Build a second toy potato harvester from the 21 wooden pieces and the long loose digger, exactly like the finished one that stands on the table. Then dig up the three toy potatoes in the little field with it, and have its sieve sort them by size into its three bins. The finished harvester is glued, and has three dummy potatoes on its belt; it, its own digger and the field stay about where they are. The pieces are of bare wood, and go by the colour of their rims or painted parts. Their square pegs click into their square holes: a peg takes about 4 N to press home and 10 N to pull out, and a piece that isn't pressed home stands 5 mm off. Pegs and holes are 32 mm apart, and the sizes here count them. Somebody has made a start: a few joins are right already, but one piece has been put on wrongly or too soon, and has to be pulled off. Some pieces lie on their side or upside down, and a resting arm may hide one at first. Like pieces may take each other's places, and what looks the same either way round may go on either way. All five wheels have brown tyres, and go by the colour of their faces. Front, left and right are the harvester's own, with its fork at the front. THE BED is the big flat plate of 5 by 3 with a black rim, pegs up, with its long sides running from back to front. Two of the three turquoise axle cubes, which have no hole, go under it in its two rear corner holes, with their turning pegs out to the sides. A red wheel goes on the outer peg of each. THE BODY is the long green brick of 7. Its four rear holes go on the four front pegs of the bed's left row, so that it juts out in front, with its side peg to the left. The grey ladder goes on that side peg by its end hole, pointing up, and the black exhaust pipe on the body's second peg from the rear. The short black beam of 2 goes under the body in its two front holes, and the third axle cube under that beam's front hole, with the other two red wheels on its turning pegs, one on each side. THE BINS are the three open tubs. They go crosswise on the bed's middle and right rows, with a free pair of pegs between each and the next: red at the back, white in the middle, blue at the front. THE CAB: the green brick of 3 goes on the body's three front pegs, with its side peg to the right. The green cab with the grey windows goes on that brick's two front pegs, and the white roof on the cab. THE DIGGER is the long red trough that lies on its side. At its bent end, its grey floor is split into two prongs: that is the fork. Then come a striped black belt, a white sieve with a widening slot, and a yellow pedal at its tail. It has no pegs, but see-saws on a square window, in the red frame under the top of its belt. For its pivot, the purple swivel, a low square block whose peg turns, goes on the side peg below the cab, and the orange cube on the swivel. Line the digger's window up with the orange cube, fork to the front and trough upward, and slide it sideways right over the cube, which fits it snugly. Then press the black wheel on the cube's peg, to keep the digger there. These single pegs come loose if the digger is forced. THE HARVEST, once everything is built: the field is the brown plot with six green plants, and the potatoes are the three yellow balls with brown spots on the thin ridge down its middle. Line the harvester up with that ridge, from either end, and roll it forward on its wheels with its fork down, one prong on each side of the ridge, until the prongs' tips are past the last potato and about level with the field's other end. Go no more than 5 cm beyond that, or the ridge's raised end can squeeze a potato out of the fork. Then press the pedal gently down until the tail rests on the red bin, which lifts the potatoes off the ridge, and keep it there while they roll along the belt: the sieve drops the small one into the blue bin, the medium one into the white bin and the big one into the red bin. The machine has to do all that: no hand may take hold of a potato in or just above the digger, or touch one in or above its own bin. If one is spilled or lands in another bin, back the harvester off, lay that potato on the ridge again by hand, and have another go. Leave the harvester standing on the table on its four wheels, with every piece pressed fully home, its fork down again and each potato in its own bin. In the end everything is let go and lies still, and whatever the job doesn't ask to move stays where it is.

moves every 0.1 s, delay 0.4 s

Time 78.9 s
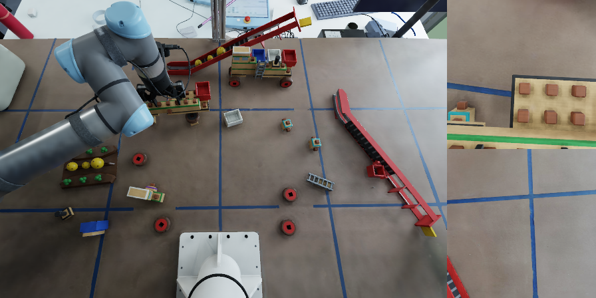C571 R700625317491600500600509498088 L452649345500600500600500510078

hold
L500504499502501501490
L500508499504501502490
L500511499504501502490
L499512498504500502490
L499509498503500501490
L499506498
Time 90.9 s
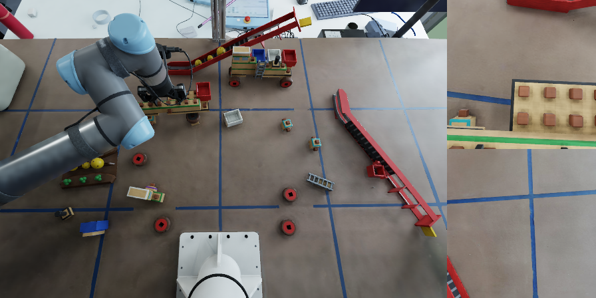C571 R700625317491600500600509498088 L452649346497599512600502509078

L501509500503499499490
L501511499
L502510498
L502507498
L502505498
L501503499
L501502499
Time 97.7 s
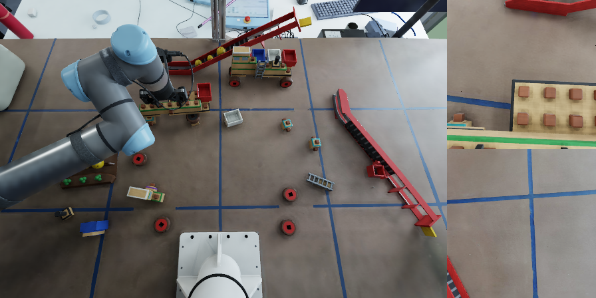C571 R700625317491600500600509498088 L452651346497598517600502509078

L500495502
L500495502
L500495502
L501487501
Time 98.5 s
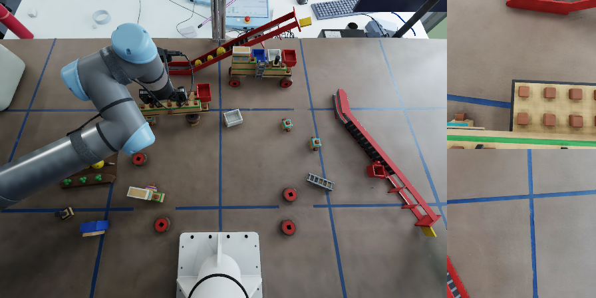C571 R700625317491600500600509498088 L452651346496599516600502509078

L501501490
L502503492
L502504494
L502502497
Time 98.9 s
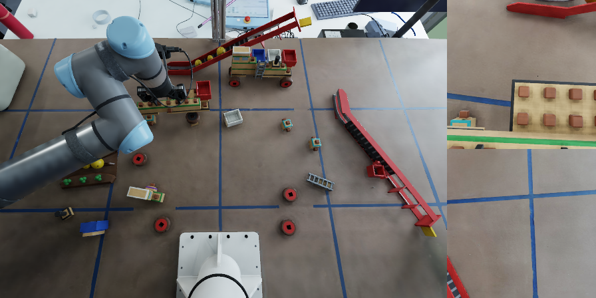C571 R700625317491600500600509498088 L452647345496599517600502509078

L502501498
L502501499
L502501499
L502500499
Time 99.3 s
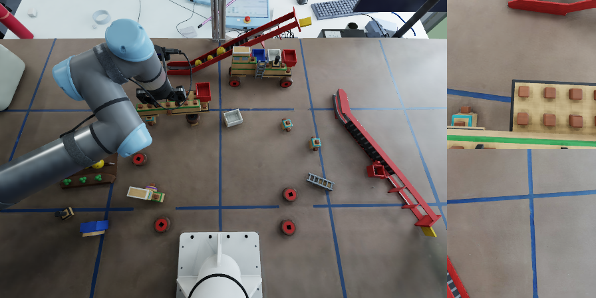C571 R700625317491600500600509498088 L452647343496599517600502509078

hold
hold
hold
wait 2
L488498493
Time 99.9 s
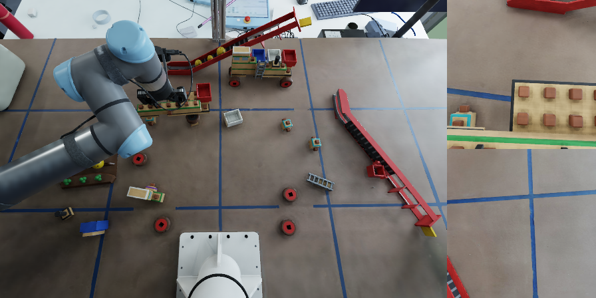C571 R700625317491600500600509498088 L453647343497599517600502509078

L477496486
L458493474
L442491464500499500490
L430488456
L421487451
L417487448
L414487447500499499490
L417488449
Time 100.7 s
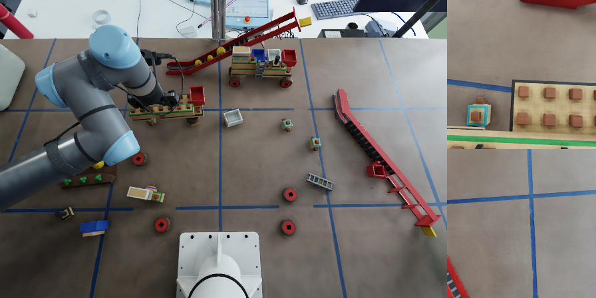C571 R700625317491600500600509498088 L443646336497599517600502509078

L421490450
L430493456
L438495461
L451499470
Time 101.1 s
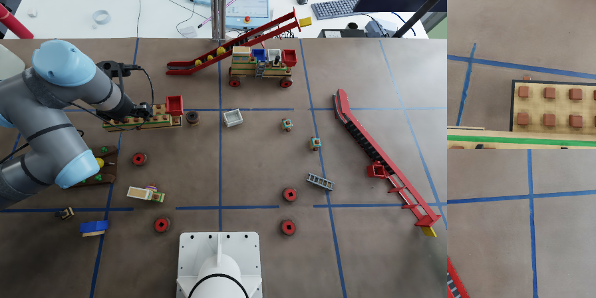C571 R700625317491600500600509498088 L423643323497599517600502509078

L462502476
L473505483
L480507487
L487506492
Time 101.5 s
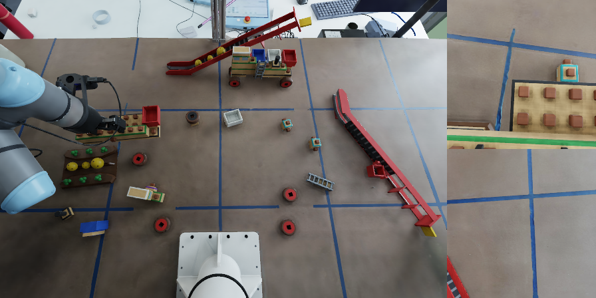C571 R700625317491600500600509498088 L406642313497599517600501510078

L492505495
L496503497
L498502499
hold
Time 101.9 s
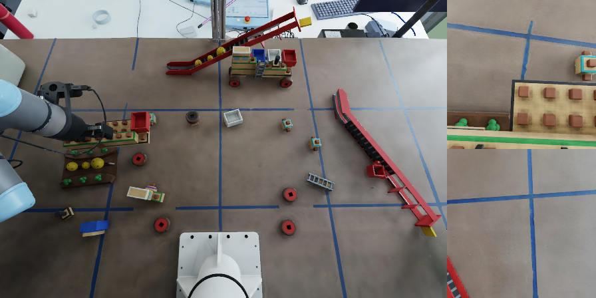C571 R700625317491600500600509498088 L400643309497599517600501510078

hold
hold
L498502515
L496504530
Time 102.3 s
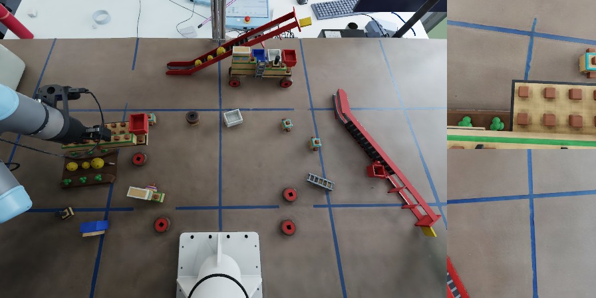C571 R700625317491600500600509498088 L399644308498599517600501510078

L494507553501499499490
L492510571
L492512576
L492513575
L494512563
L495512550
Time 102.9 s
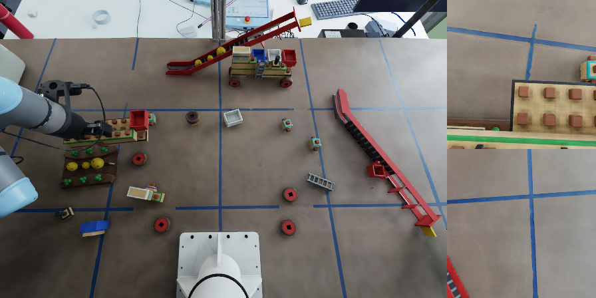C571 R700625317491600500600509498088 L398645316498598517599501510078

L496511537
L497510527
L498511518
L499513511
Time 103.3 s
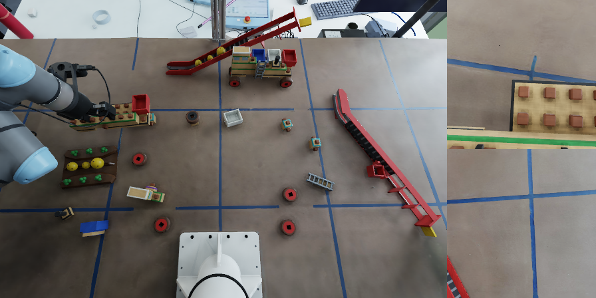C571 R700625317491600500600509498088 L396648333498598518599500511078

L499510507
L499507504
L500504502
L500502501
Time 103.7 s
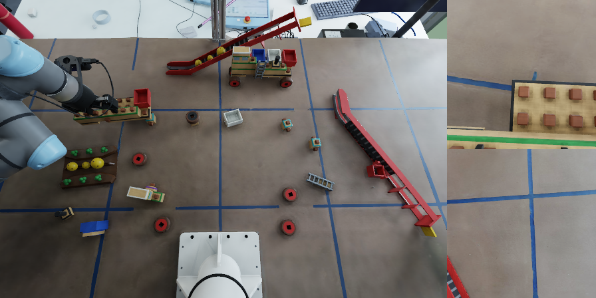C571 R700625317491600500600509498088 L396651338498598518599500511078

hold
hold
hold
hold
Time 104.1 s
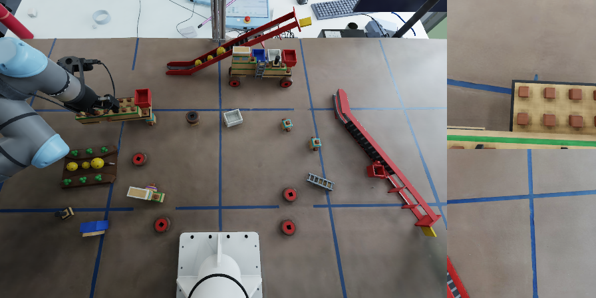C571 R700625317491600500600509498088 L395653339498598518599500511078

L501500500
L501501500
hold
L501502500
L500502500
L500502500
L500502500
L500502500
L500502500
L500502500
L500502500
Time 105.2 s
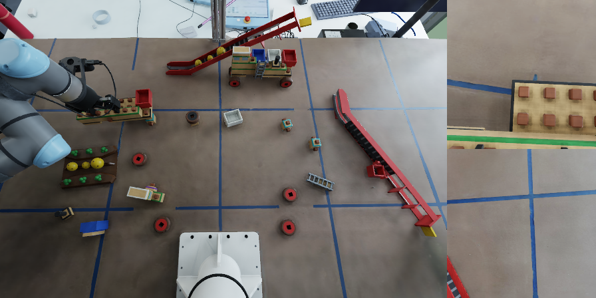C571 R700625317491600500600509498088 L396654339498598518599500511078

L500503500
hold
hold
hold
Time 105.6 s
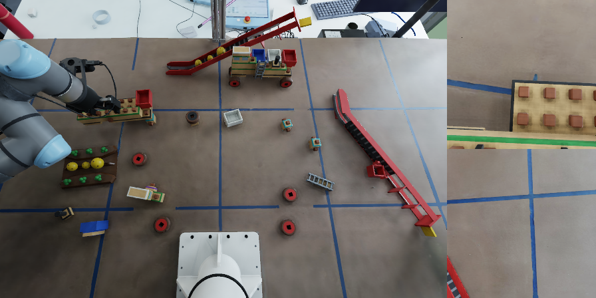C571 R700625317491600500600509498088 L396654339498598518599500511078

hold
hold
hold
hold
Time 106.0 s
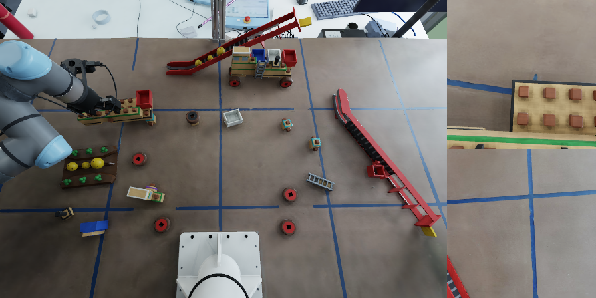C571 R700625317491600500600509498088 L396655339498598518599500511078

L500501500
hold
L500502500
L500503500
L500503500
L500503500
L500504500
L500504500
L500504500
L500504500
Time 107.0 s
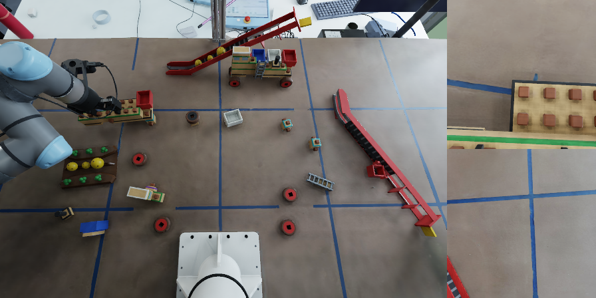C571 R700625317491600500600509498088 L396655340498598518599500511078

L500503500
L500502500
L500501499
L500501500
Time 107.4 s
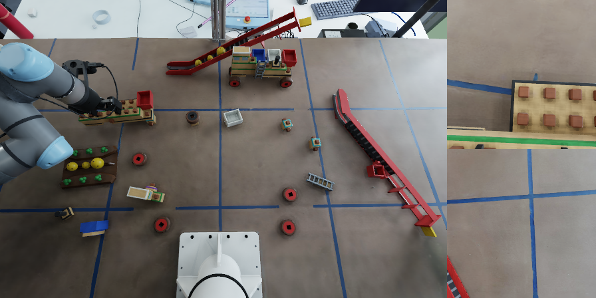C571 R700625317491600500600509498088 L396656340498598518599500511078

hold
hold
L499501499
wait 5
R485504499500500500464 L499501499
R470508499500500500464
R446514498500499499464
R427519496
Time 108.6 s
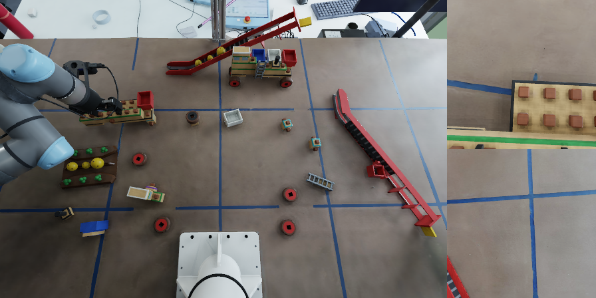C571 R700625317491600500600509498088 L396657340498598518599500511078

R411523496500499498471
R401526495500499498486
R396527494500499497500
R393528494500498497500
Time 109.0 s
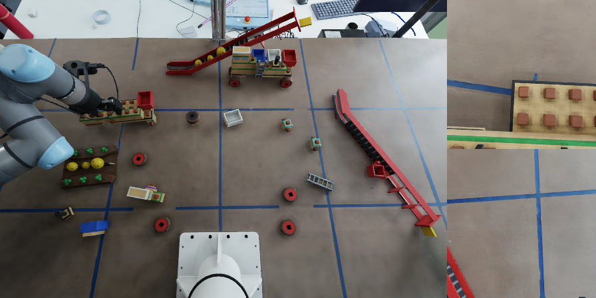C571 R692627317491600500600509498066 L396657340498598518599500511078

R392529494501498497500
R391529494501498497500
R390529495501498497500
R389529494501498497500
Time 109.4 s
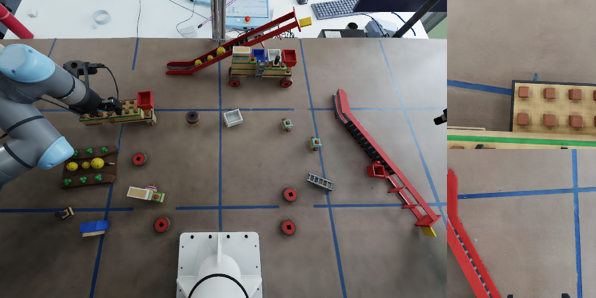C571 R668633316493600499600507499052 L396657340498598518599500511078

R390530494500498498500
R390531494500498498500
R394531494
R397531494500499498500
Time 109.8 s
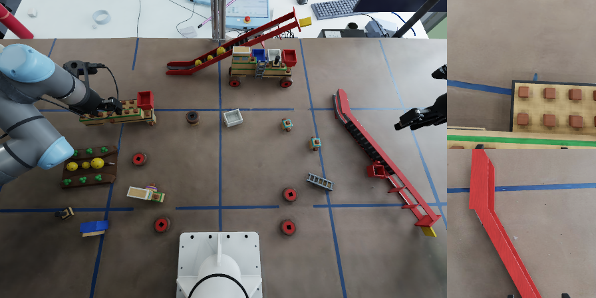C571 R643640315496600500600504501052 L396657340498598518599500511078

R407529495
R417528495500499498500
R434524496
R448521497
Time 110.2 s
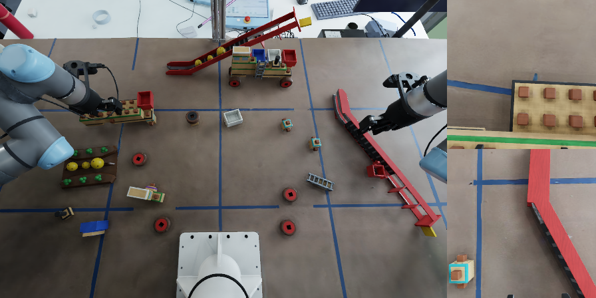C571 R617648314498600500600502502052 L396657340498598518599500511078

R463517497
R473515498
R483511499
R490507499
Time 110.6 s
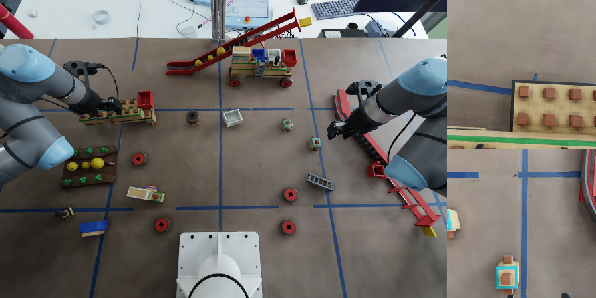C571 R598654313499600500600501503052 L396657340498598518599500511078

R494504500
R497502500
R498501500
hold
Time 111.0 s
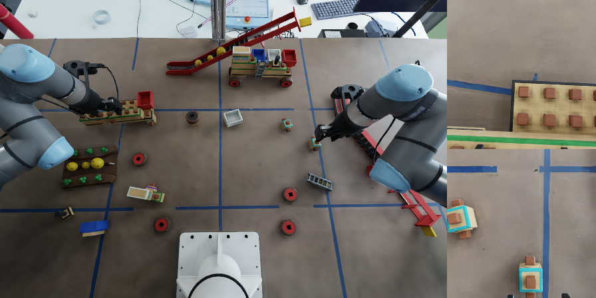C571 R592657312500600500600500503052 L396657340498598518599500511078

hold
hold
hold
hold
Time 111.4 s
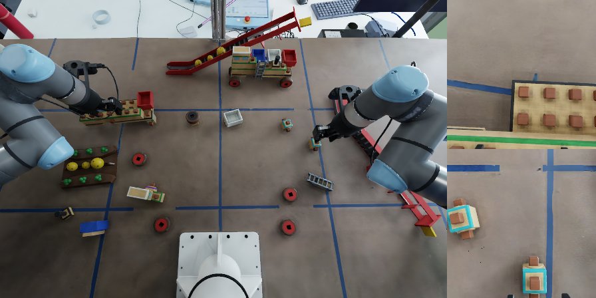C571 R591658312500600500600500503052 L396657340498598518599500511078

R500510503
R500520507500501499500
R499529509
R499535510
R499537507
R500538505
R500532503
R500525501
R500516500
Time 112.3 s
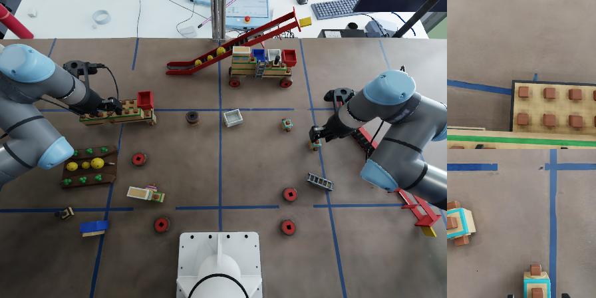C571 R591664314500600500600500503052 L396657340498598518599500511078

R500509500
R500505500501500500460
R500502500501500500460
R500501500500500500460
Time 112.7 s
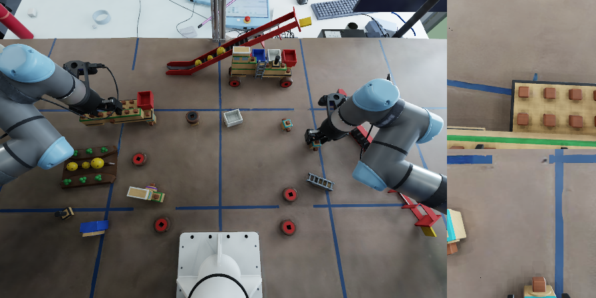C571 R591672315501600500600499502052 L396657340498598518599500511078

hold
R501500500500500500460
R501499500500500500469
R502499500500500500469
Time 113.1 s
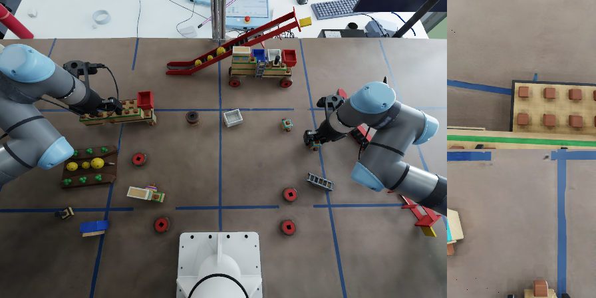C571 R591673315500600500600500502045 L396657340498598518599500511078

R501499500500500500469
R501499500
R501499500
R501499500
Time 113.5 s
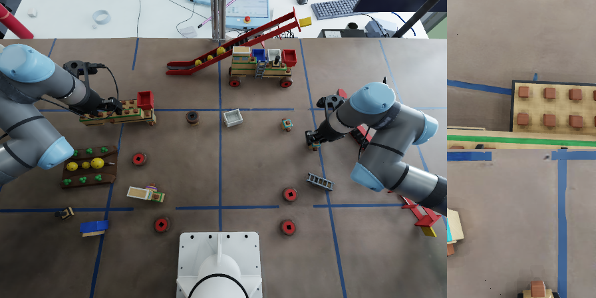C571 R591674315500600500600500502032 L396657340498598518599500511078

R501499500
R501499500
R501499500
hold
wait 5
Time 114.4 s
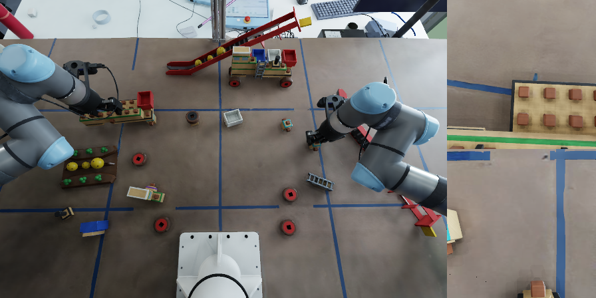C571 R591673315500600500600500502032 L396657340498598518599500511078

R494489498
R488479497
R465475492
R444474487500499500490
R423479483500498500490
R409484479
R401488477500496500490
R397491476500496500490
R395494475500496500490
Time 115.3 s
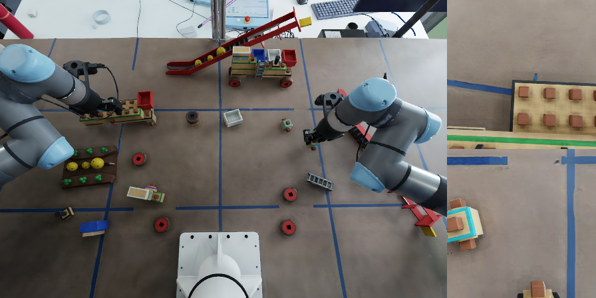C571 R582667313501600500600499503032 L396657340498598518599500511078

R394496475500496500490
R395499474500496500490
R394501474500496500490
R398503475500496500490
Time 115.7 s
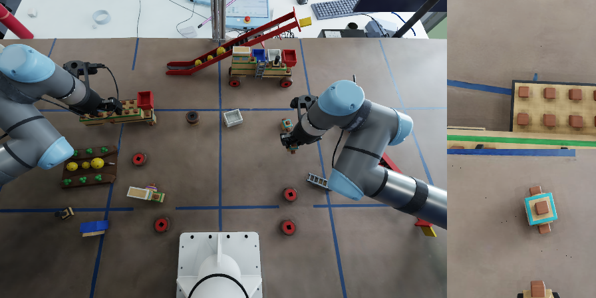C571 R559664308500600500600500506032 L396657340498598518599500511078

R402505476500497500490
R412507478
R422508481500498500490
R438509484
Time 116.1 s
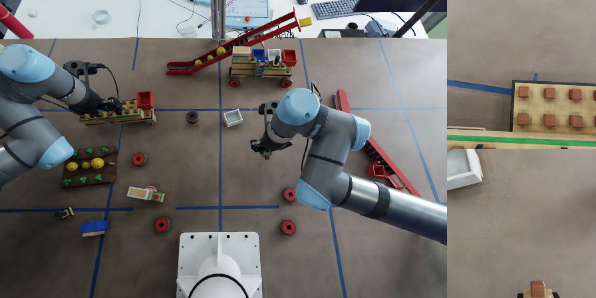C571 R534664302500600500600500509032 L396657340498598518599500511078

R452510488
R465511491
R474511493
R483509495
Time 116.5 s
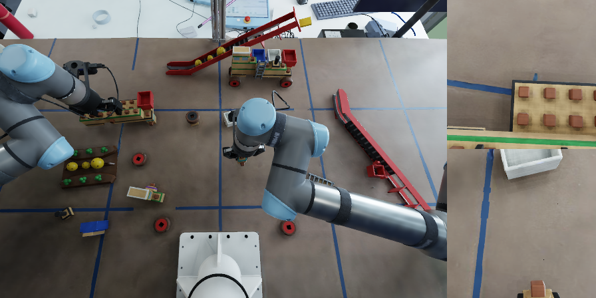C571 R513666297500600500599500511032 L396657340498598518599500511078

R489506496
R493504497
R496502498
R497501498
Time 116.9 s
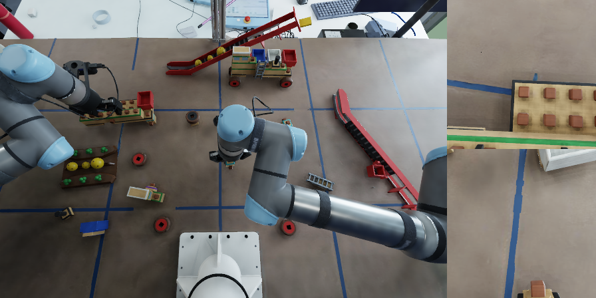C571 R506668295500600500599500511032 L396657340498598518599500511078

R498501499
R498501499
hold
hold
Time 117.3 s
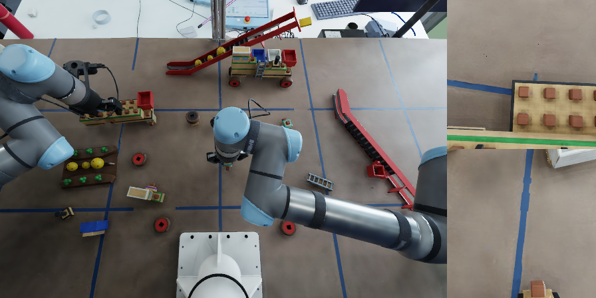C571 R504669295500600500599500511032 L396657340498598518599500511078

hold
hold
hold
R501507500
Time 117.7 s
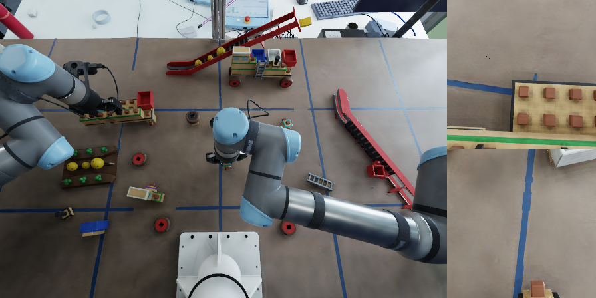C571 R504669295500600500599500511032 L396657340498598518599500511078

R502514500
R502514500
R502513500
R502509500
R503506500
R502504500
R502503500
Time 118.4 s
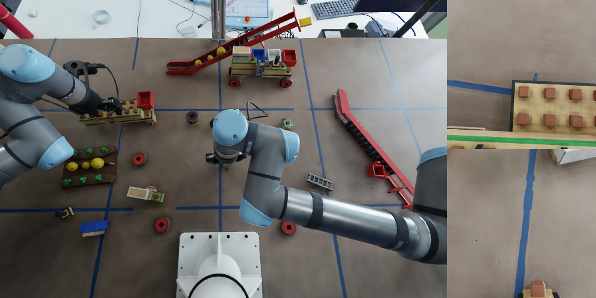C571 R504671295500600501599500512032 L396657340498598518599500511078

R502502500
R502501500
hold
hold
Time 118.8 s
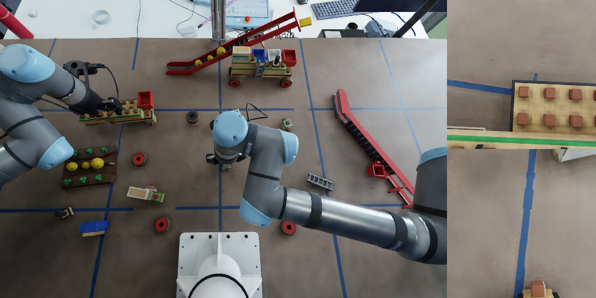C571 R504673295500600500599500512032 L396657340498598518599500511078

hold
hold
hold
R499499500500499500520
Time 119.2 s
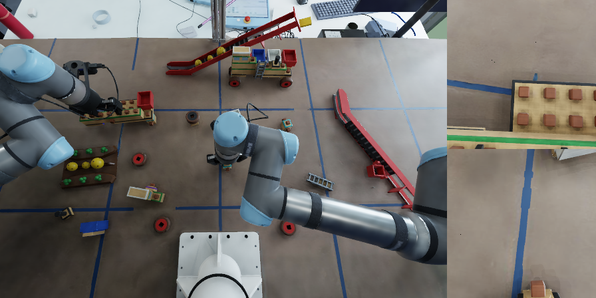C571 R504673295500600500599500511032 L396657340498598518599500511078

R499499500500499500520
R499499500500499500520
R499499500500500500520
R499499500500500500520
R499500500500500500507
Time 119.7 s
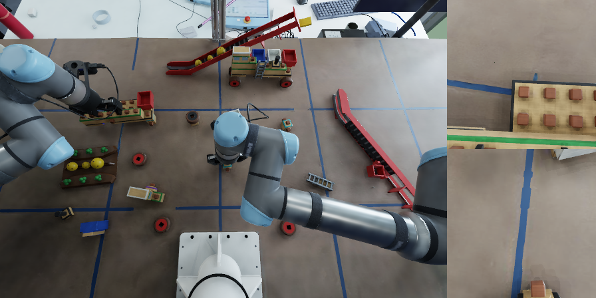C571 R505673295500600500599499512032 L396657340498598518599500511078

hold
hold
hold
hold
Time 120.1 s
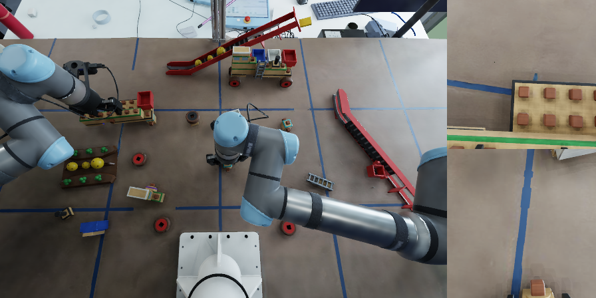C571 R504673295501600500599499512052 L396657340498598518599500511078

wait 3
R500489500 L502485499
R500479500 L504470498
R504466500 L522452492
R509456501 L539437488
R529447503 L561438480
R549442503 L578441474
R568439504 L591452469
R581437504 L599461465
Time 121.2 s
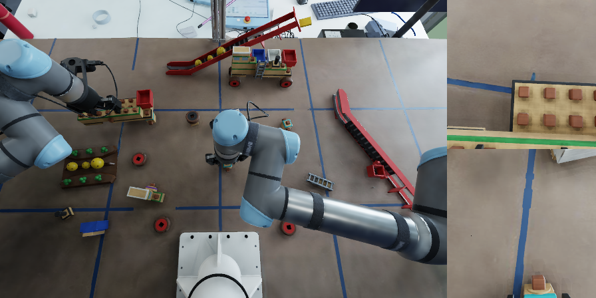C571 R504668294500600500599500512052 L398650338498598517599500511078

R589437504 L603470464
R594438503 L606476463
R596439503 L608482462
R598440503 L609486461
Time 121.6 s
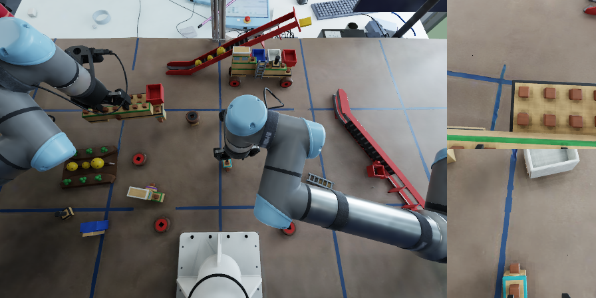C571 R513656295500600500599500512052 L414638334498598518599500511078

R598441503 L609490461
R599442503 L609493461
R596445503 L609497462
R593447502 L608500462
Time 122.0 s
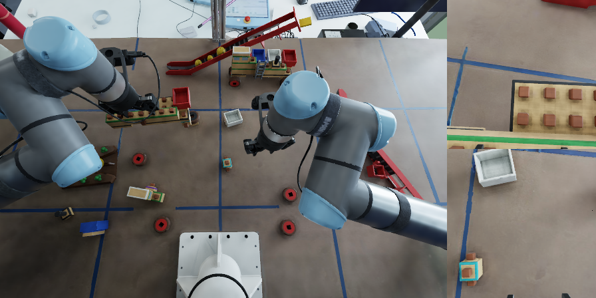C571 R538640296500600500599500512052 L443632324498598518599500511078

R583453502 L609503462500499501490
R574458502 L609506462
R559466501 L608511462
R546473501 L608515462
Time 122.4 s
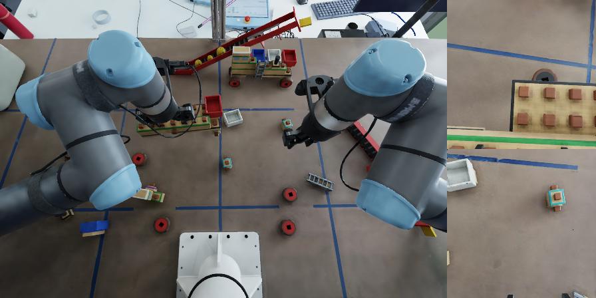C571 R561626298501600500599499512052 L469631315498598518599500511078

R534480500 L604521463
R526485500 L600527465
R518490500 L587532470
R512493500 L575536474
